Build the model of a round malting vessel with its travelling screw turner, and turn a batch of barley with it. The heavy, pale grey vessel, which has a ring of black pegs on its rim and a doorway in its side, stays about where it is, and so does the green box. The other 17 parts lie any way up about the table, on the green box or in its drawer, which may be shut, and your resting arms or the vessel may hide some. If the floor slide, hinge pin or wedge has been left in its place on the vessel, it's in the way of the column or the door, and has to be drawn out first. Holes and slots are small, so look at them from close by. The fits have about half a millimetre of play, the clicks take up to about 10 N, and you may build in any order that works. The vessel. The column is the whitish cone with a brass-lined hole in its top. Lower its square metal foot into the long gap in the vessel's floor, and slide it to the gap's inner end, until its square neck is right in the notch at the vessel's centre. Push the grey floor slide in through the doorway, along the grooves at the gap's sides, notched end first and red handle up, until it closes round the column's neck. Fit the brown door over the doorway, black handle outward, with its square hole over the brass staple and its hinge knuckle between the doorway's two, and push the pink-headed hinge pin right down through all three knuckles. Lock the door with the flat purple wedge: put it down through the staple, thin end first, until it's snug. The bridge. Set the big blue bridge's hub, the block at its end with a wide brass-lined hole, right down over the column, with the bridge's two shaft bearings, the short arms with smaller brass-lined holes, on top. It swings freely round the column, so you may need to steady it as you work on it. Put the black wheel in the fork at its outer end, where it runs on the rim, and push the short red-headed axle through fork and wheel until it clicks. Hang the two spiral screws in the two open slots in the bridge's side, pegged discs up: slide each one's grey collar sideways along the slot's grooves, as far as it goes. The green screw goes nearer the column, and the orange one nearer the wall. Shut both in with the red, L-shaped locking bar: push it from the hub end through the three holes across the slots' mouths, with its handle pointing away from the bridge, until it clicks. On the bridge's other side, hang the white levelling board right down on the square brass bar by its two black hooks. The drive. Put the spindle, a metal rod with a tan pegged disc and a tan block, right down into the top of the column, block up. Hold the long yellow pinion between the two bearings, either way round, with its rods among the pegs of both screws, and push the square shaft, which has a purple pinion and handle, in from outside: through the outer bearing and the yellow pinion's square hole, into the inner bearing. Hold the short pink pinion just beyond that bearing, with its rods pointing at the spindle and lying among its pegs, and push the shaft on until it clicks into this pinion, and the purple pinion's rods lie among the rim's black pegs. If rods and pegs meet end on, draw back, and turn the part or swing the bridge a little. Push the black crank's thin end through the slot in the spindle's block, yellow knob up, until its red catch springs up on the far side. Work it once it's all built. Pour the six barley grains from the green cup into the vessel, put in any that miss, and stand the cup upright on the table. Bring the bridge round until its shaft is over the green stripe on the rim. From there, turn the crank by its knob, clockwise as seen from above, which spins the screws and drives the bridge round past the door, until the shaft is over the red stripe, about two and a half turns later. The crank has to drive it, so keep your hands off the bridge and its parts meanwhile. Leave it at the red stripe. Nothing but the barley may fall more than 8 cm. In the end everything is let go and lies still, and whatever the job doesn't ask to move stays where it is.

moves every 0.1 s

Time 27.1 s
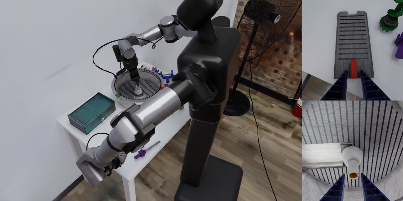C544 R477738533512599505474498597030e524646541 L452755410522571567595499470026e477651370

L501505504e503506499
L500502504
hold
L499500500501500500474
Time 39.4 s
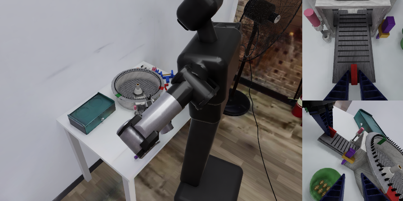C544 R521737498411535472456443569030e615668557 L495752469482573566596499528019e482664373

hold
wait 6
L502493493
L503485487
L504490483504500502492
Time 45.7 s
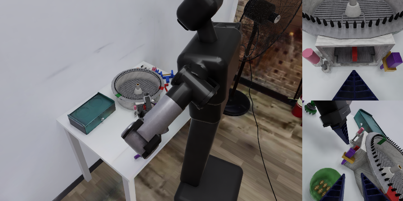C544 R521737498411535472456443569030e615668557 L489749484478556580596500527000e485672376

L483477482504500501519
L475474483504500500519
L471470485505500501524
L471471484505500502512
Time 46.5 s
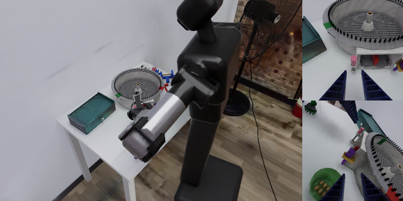C544 R521737498411535472456443569030e615668557 L476735477476549584596500527029e485659366

hold
L499505506
L497508512
L496507510
L496506507
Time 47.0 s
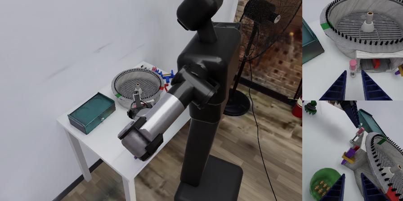C544 R521737498411535472456443569030e615668557 L476737480477549584596500527029e484661368

L497506507
L497505507
L497504504
L497504503
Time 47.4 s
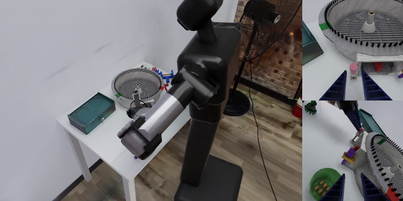C544 R521737498411535472456443569030e615668557 L474739483476549584596500527029e483664371

L498504504
L499504505
L499504504
L499502502
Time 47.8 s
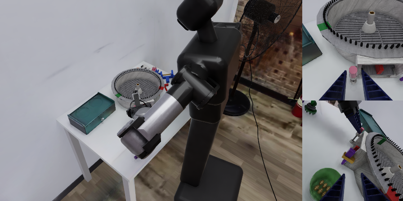C544 R521737498411535472456443569030e615668557 L474740485477549584596500527029e482665373

hold
L499501500499500501471
L499501499499500500471
L500500500500500500485
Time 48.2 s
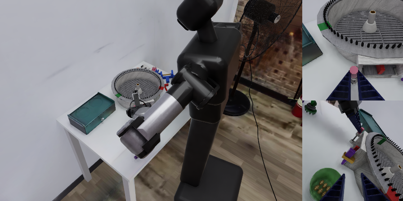C544 R521737498411535472456443569030e615668557 L474740485476550583596501527013e482665373

L501500500500500500488
L500500500500500500488
L500500500500500500488
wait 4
L500497500
L500495500
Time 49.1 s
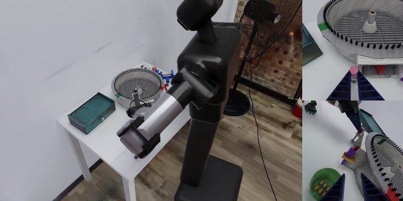C544 R521737498411535472456443569030e615668557 L474740485476550583596500527013e482665373

L500494500
L500494500
L500496500
L500498500
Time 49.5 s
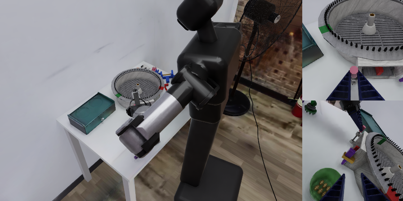C544 R521737498411535472456443569030e615668557 L474738485476550583596500527013e481663373

hold
hold
L500495500
L500491500
L500490500
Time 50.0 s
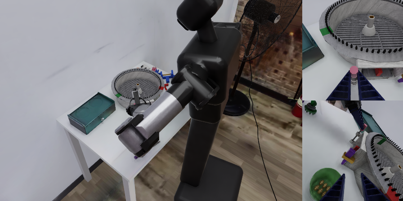C544 R521737498411535472456443569030e615668557 L474736485476550583596500527014e480662373

L500490500
L500489500
L500488500
L500488500
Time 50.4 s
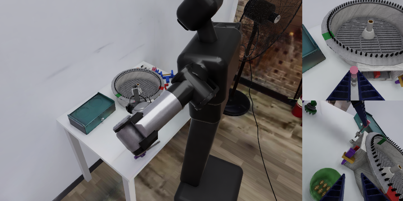C544 R521737498411535472456443569030e615668557 L474731485476550583596500527014e479658372

L500488500
L500488500
L500487500
L500487500
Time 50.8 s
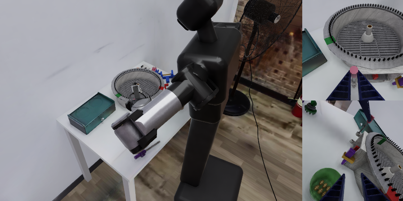C544 R521737498411535472456443569030e615668557 L474726485477550583596500527014e478655372

L500488500
L500493499
L499498499
hold
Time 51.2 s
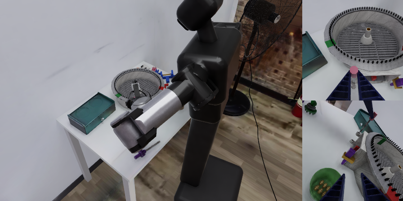C544 R521737498411535472456443569030e615668557 L474724485477550584596500527014e477652372

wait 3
L497497496496501504490
L496493493492502508490
L496495492490504510490
L496501490488505511490
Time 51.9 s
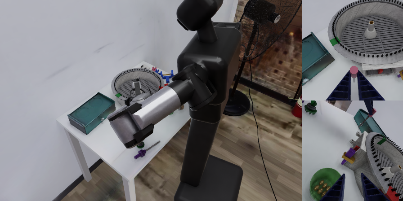C544 R521737498411535472456443569030e615668557 L473723482474556579596513523014e475648373

L495506490486505511490
L496508491486506510490
L497508493486507510490
L497509492486507509490
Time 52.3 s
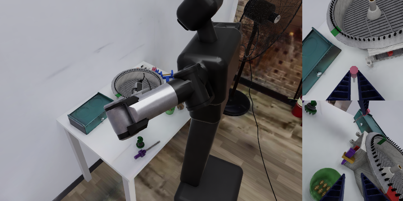C544 R521737498411535472456443569030e615668557 L470727477469568566594534508014e470643379

L497508493486508508490
L496509492485508508490
L496509493486509508490e494499515
L496510493486509508490e495501514
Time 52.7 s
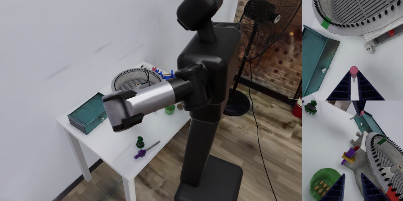C544 R521737498411535472456443569030e615668557 L468732473468578554589545488014e467641386

L495509493486508507490
L496509494486509506490
L495510494486510506490
L495510493485510506490e496504516
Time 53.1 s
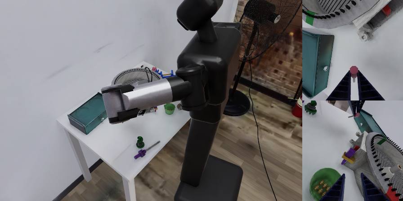C544 R521737498411535472456443569030e615668557 L467736469467585541581548465014e465641394

L495510493485510506490e497507515
L496510495486510505490
L495509495486510505490
L495510494486510505490
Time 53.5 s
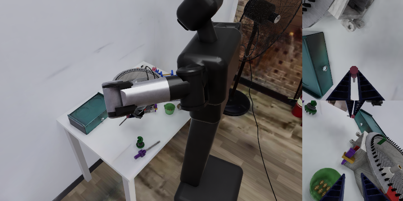C544 R521737498411535472456443569030e615668557 L465740466465590527570544443013e464642402

L495511493486511505490e499510515
L495511493485511504490e501513513
L497511494485509503490
L496511496486510503490
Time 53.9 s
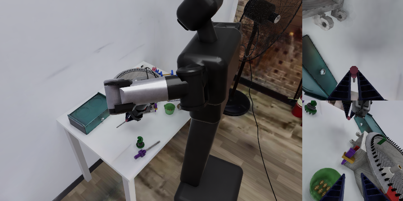C544 R521737498411535472456443569030e615668557 L463745463463592512557533424013e464646409

L495512494485510503490
L495513493485510504490e504516516
L495514494485511503490e505520513
L498515494487509501490
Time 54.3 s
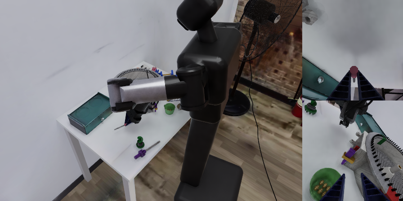C544 R521737498411535472456443569030e615668557 L462751459460591498542516411013e465651416

L498508498492505501490
L499507498495502501490
L498508499497502501490e504515498
L499509498497502501490e505517495
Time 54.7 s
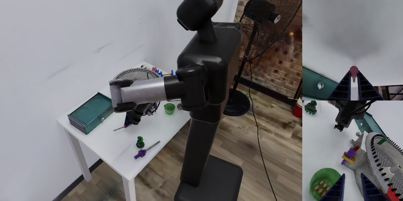C544 R521737498411535472456443569030e615668557 L461754458458590492537510408013e466654418

L501508499
L501506501499501500490
L500506501498502500490
L500507500
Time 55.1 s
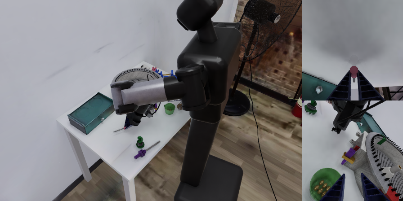C544 R521737498411535472456443569030e615668557 L460756458457590491536508407013e467657419

L500505500499501500490e504510497
L501503500e503509496
L501501501
hold
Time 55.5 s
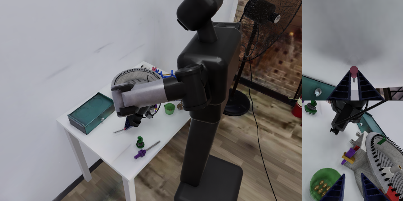C544 R521737498411535472456443569030e615668557 L461757458457590490535507407013e468660418

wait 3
L501503501
L501505501
L501504500
L500505499
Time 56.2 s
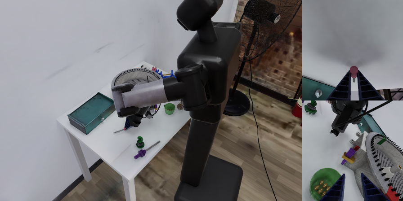C544 R521737498411535472456443569030e615668557 L460759458457590491535507407014e469661418

L500506500
L501505500e503508497
L501502500e503507496
hold
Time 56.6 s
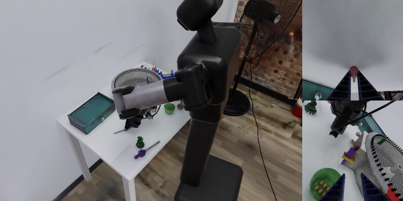C544 R521737498411535472456443569030e615668557 L461760458457590490535507407014e469663417

hold
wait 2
L500500499500500500514
L500500499500500500509
L500500499500500500506
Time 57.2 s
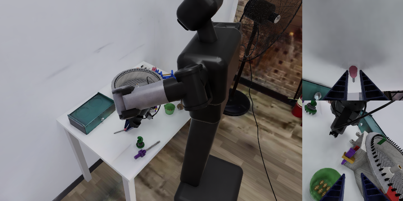C544 R521737498411535472456443569030e615668557 L461760458457590490535507407023e469663417

hold
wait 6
R506497509501501492500 L505490501
R513495519502501484500 L510480503
R514493522501501482505 L511475506
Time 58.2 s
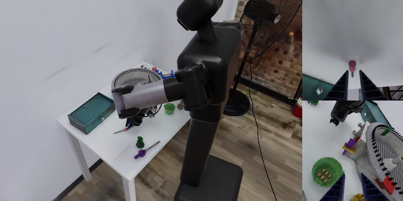C544 R525737503417550474448450569031e615660562 L463755458457590490535506407022e469661417

R513496522501501482505 L511475505
R512499522502501483505 L507485504
R514502522502501482500 L502495503
R514504522502501482507
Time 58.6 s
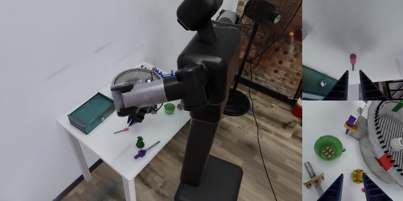C544 R532739513434572477437465570038e609647570 L465750459457590490535507407022e468659418

R513504523502501483506
R513506523502501482506 Le498494506
R513507524503501482500 Le498493506
R511508523503501484500
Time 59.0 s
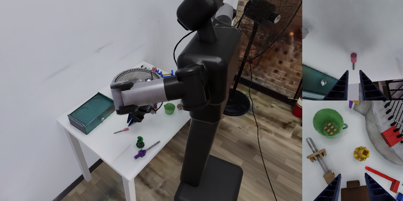C544 R539742522456588479431482570045e601638574 L465750459457590490535507407022e467657419

R510509521502501486500
R507508518502500489500
R505507515502500492505
R505507511501501493505
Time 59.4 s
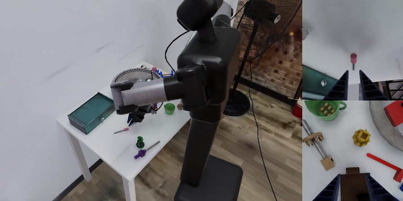C544 R543745528471594481430492571048e597635575 L465750459457590491535507407022e467657419

R505507508501501494500
R503506507501500496500
R503505505500500497500
R503504505500501497500
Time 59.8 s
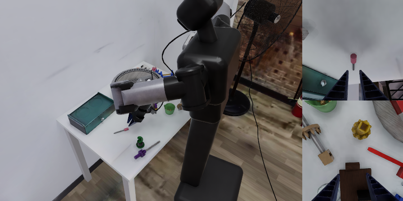C544 R544748530476595482430496571049e595636576 L465750459457590491535507407022e467657419

R502504504501500497500
R502504504501500496500
R503504504500500496500
R501503504 Le499496504
